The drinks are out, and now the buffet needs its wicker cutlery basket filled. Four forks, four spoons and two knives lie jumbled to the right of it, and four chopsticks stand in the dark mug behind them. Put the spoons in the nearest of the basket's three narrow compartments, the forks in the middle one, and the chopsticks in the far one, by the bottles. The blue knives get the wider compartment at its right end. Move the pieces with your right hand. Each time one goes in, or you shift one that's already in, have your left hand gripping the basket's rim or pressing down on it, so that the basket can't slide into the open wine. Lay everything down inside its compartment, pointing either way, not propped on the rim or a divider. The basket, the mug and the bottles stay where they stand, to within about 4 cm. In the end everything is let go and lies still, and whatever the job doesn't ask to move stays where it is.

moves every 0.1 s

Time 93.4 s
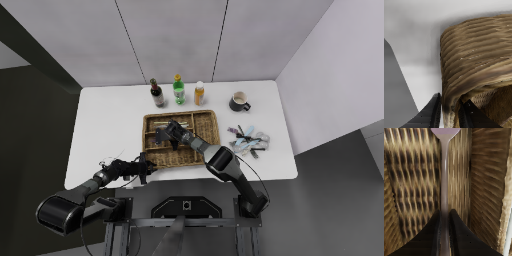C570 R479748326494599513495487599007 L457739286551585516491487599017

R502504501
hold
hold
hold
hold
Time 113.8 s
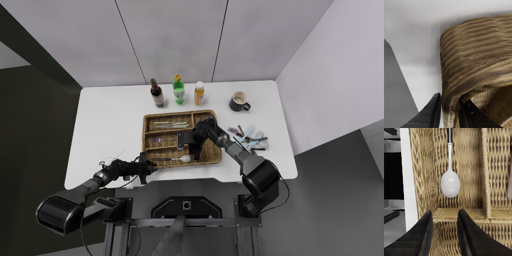C570 R502721303472595484498517599023 L457739286551585516491487599017

R547502504503499495500
R547502504503499495500
R547503503503499495500
R548503502502499495500
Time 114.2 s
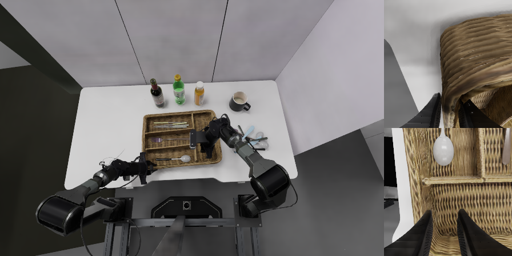C570 R517721305476596487499513599023 L457739286551585516491487599017

R548503502502499494500
R548503502502499494500
R548502500502499494500
R548502499501499494500
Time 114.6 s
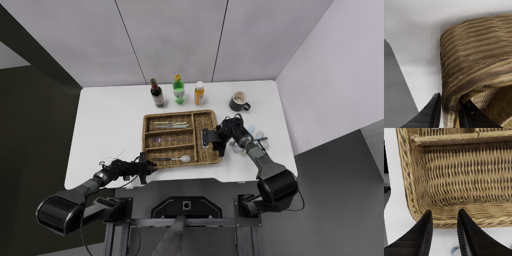C570 R531722308480598491500510600023 L457739286551585516491487599017

R547503499501499494500
R547503499500499495500
R547503498500499495500
R548503498501499494500
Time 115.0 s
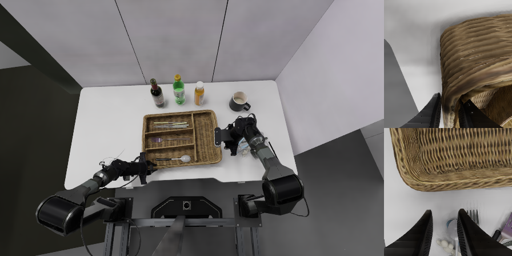C570 R545722310484598493501507600023 L457739286551585516491487599017

R547503498501499494500
R547503498501499494500
R547503498501499495500
R546503499501499495500
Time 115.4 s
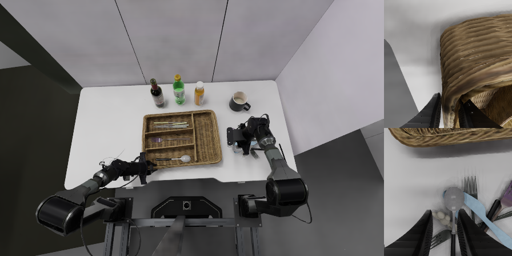C570 R560722311489599495501505600023 L457739286551585516491487599017

R546503499501499494500
R546503500501499494500
R532502499501499496500
R529502500501499496500
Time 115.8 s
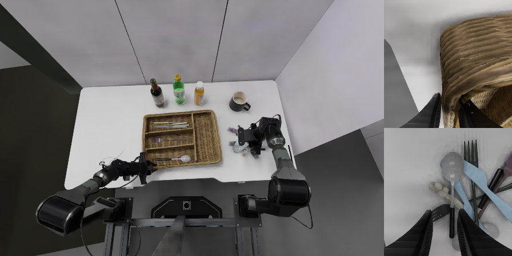C570 R572723311493600496501504600023 L457739286551585516491487599017

R528502501501500497500
R529502501502500497500
R521502501501499497500
R518502502501499497500
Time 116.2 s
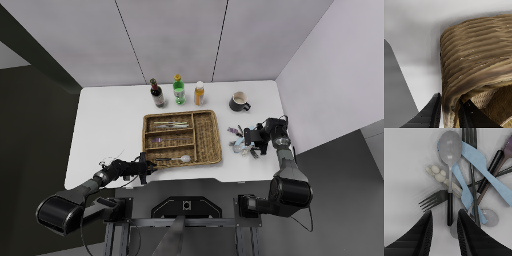C570 R579723311495600498502502600023 L457739286551585516491487599017

R517502502
R517502502
R515502502500500498500
R514502501
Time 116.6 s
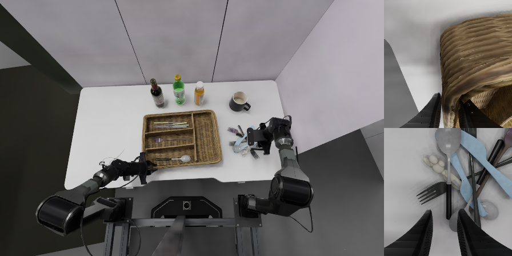C570 R582723312496600498502502600023 L457739286551585516491487599017

R514501501500499497500
R514501501
R513502502
R510502501
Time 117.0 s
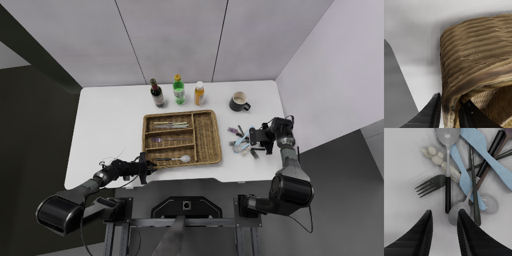C570 R585723312497600498501502600023 L457739286551585516491487599017

R507502501
R505501501
R505501501
R505501501
R505502500
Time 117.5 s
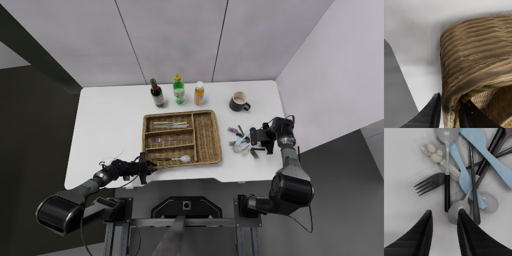C570 R586723312498600498501502600023 L457739286551585516491487599017

R504501500
R502501500
hold
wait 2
R500504500
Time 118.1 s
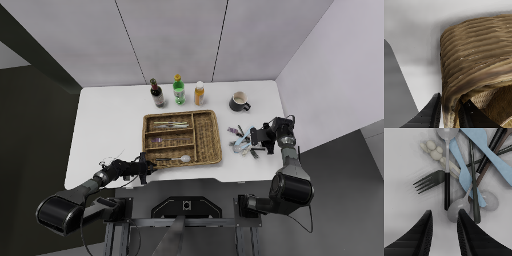C570 R587724313498600498501502600023 L457739286551585516491487599017

R501508500
R501517500501501500500
R501526498
R501536497
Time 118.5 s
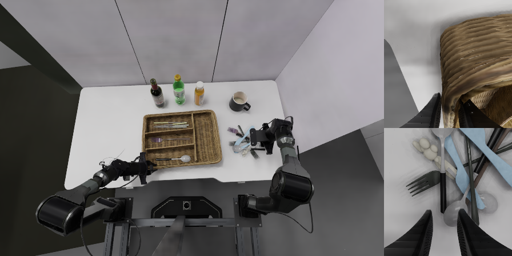C570 R587727314499600500501500600023 L457739286551585516491487599017

R502540497
R501528497
R501526496500500499500
R500525496
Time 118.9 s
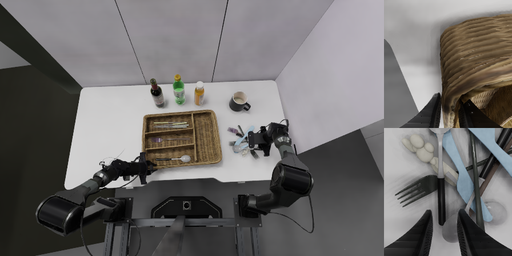C570 R588739314499600501501499600023 L457739286551585516491487599017

R500527495
R499519496
R499516496
R499514496
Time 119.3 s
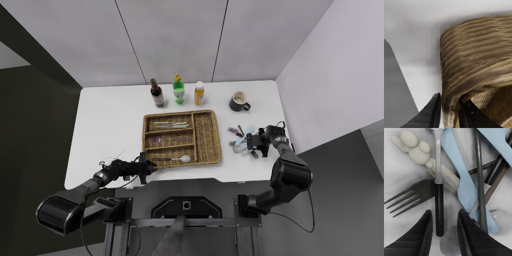C570 R589745314500600502500498600023 L457739286551585516491487599017

R499515495
R499513495
R498512495
R498512494
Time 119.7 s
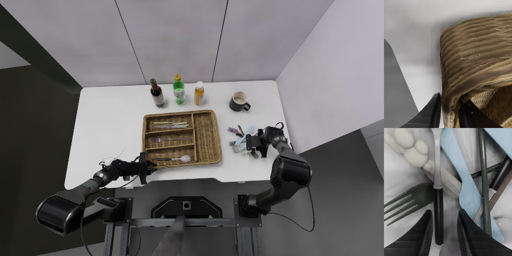C570 R589748314500600502500498600023 L457739286551585516491487599017

R498512494
R498511494
R498507494
R498506493
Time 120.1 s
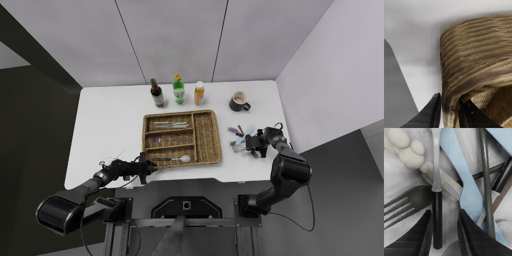C570 R589750315500600502500498600023 L457739286551585516491487599017

R498506492
R498506492
R498506493
R498506493
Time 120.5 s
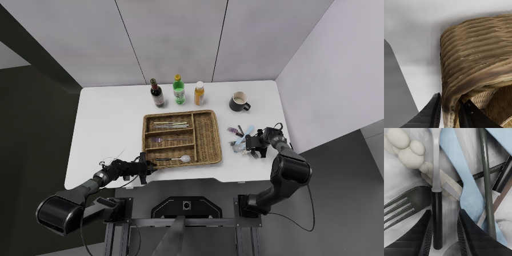C570 R589750315500600503501497600023 L457739286551585516491487599017

R498505493
R498505493
R498505493
R498505493
R498505493
R498505493
R498505493
R498505493
R498505493
R498497493
R498489493
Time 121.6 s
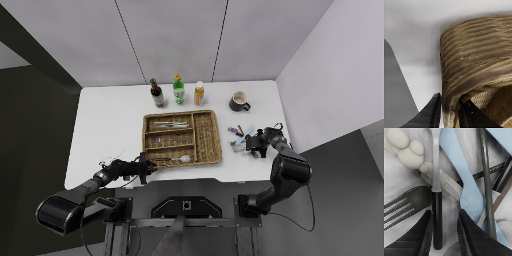C570 R589750314500600502501498600023 L457739286551585516491487599017

R498490493
R498491495
R499493498
R499493499
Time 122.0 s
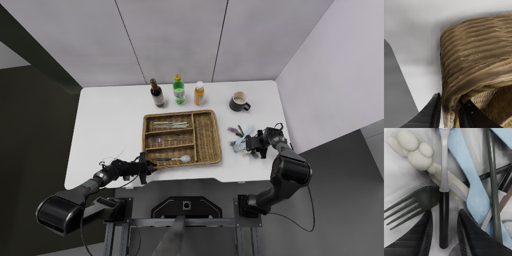C570 R589749313499600500501500600023 L457739286551585516491487599017

R500493499
R500493499
R499495500
R500497500
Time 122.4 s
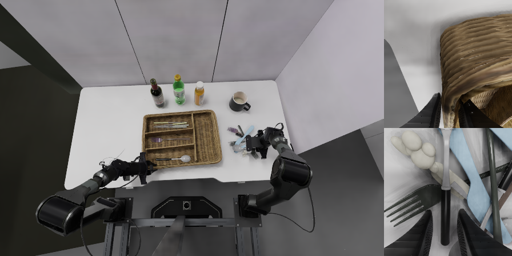C570 R589748313500600500501500600023 L457739286551585516491487599017

hold
hold
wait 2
R500502501500500500494
R500505501500500500494
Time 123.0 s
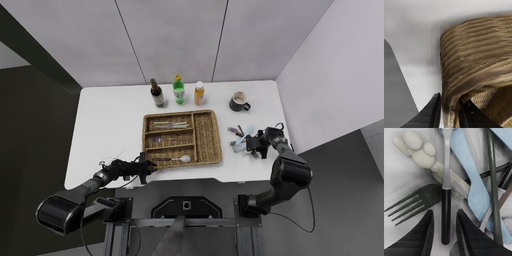C570 R589748312500600500501500600019 L457739286551585516491487599017

R500508501
R500511501
R500512501
R500512500
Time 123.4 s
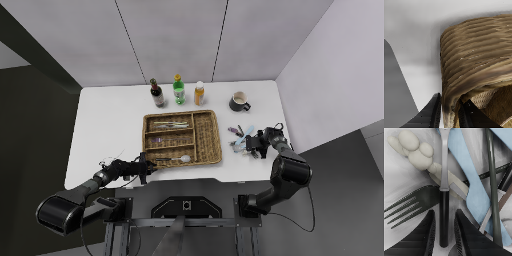C570 R589749313500600501501499600018 L457739286551585516491487599017

R499510499
R499508498
R499507498
R499506497
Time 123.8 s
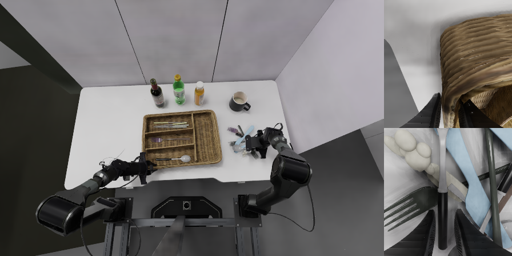C570 R589750313500600501501499600018 L457739286551585516491487599017

R499506497
R499505498
R500503499
hold
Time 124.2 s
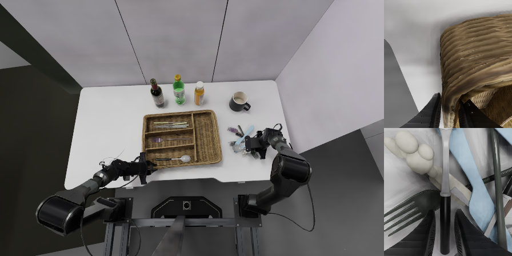C570 R588751313499600500501500600018 L457739286551585516491487599017

hold
hold
R500500500500500500482
R500500500500500500482
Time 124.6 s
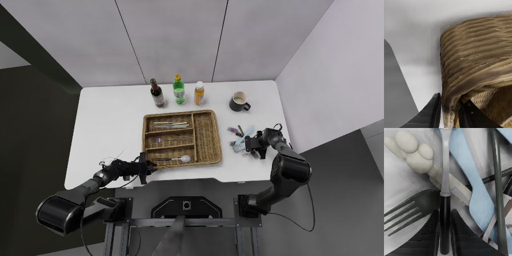C570 R588751313499600500501500600009 L457739286551585516491487599017

R500500500500500500491
R500500500500500500491
R500500500500500500491
R500498497
R499495494
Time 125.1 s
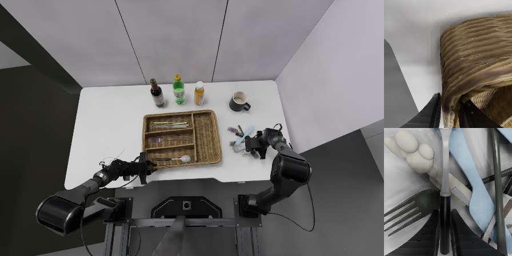C570 R588751313500600500501500600009 L457739286551585516491487599017

R498486491
R498477489
R499466491
R499459493
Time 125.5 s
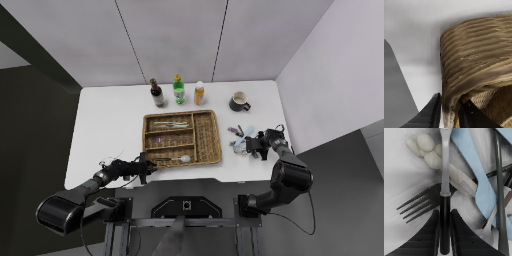C570 R588745310500600500501500600009 L457739286551585516491487599017

R499455496
R500452500
R500451502
R499450501
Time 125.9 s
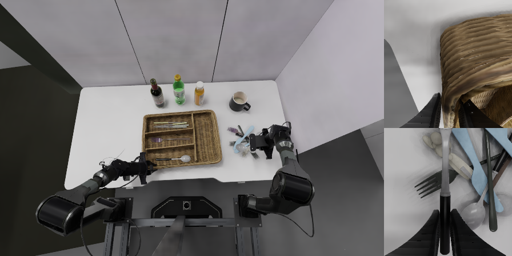C570 R589731309501600499502501600009 L457739286551585516491487599017

R498465501
R497479501
R497490501
R497492502
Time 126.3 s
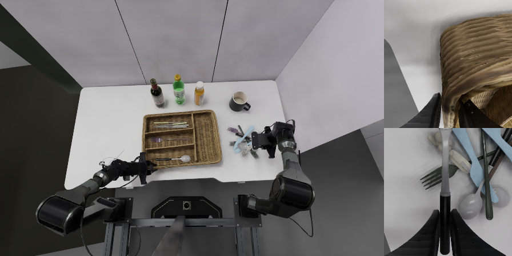C570 R589726309501600499502501600009 L457739286551585516491487599017

R498492503
R498492503
R498493502
R499496501
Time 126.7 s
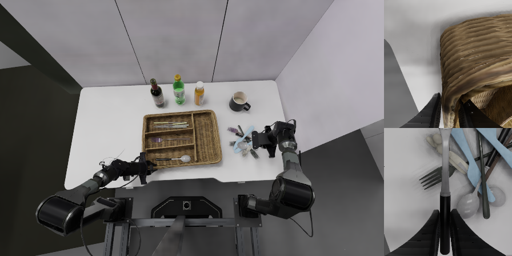C570 R589724309500600500502500600009 L457739286551585516491487599017

R499498501
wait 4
R496500500
R491500500501500500491
R481500499501499500491
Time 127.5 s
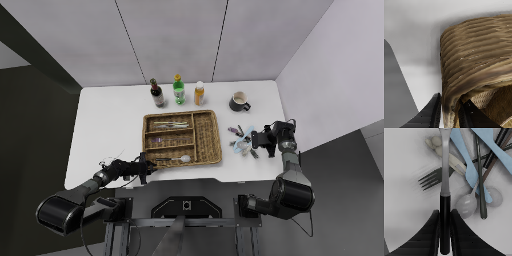C570 R587723310500600501501499600009 L457739286551585516491487599017

R472502498502499500491
R463504497
R459504498502499500491
R457504499503499499491
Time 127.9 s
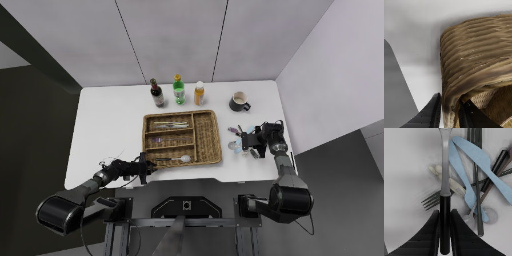C570 R575723309500600502498498600009 L457739286551585516491487599017

R457504499503499499491
R458504498503500499491
R459504498503500499491
R460504499503499499491
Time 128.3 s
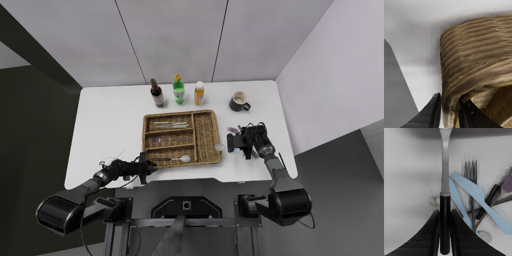C570 R560723308500600505497495600009 L457739286551585516491487599017

R460504499503499498491
R460504499503499498491
R460504500503499498491
R460505502503499498491
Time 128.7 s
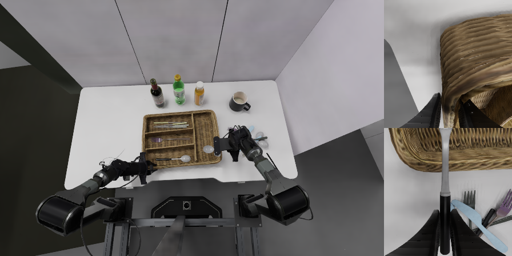C570 R548723306501600507495493600009 L457739286551585516491487599017

R459504504504499498491
R458504505504499498491
R458503505504499498491
R458503504504498499491
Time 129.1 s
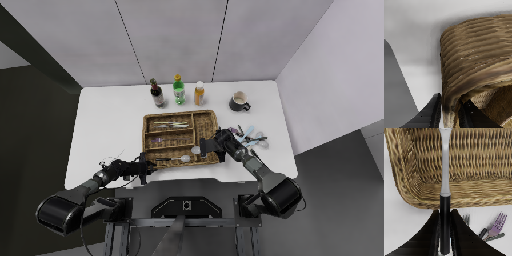C570 R534723306503599510493490599009 L457739286551585516491487599017

R458503503504498499491
R458504503504498498491
R458504503504499498491
R459504503504499498491
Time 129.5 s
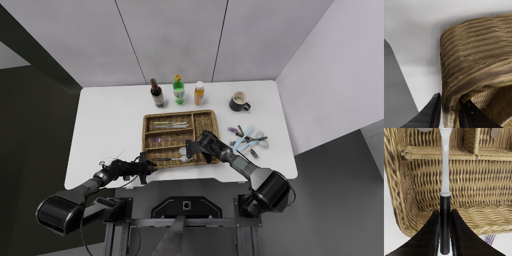C570 R517724306503599515490486598009 L457739286551585516491487599017

R459504502504499498491
R459504501503498497491
R459504501503498497491
R459503501503498497491
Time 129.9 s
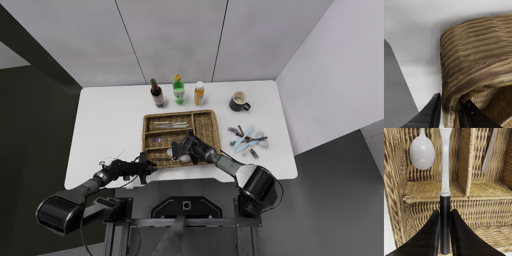C570 R503724306504598518487483598009 L457739286551585516491487599017

R460503501503499498491
R461505502503499498491
R463507502503499498491
R471515502503499497491
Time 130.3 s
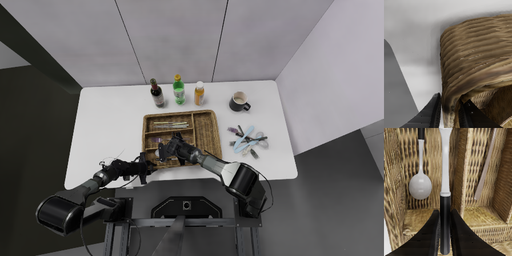C570 R489725305504598520486481597009 L457739286551585516491487599017

R478522501502499497491
R488530502501500497491
R493532503
R496530504
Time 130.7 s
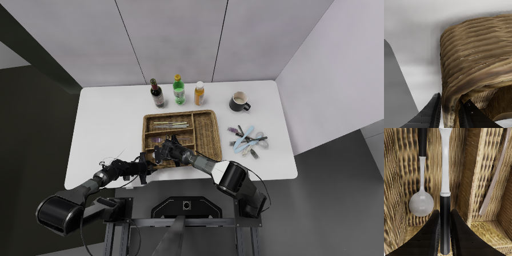C570 R485733305507598519486482597009 L457739286551585516491487599017

R498521503
R499520502
R500519501
R500519501
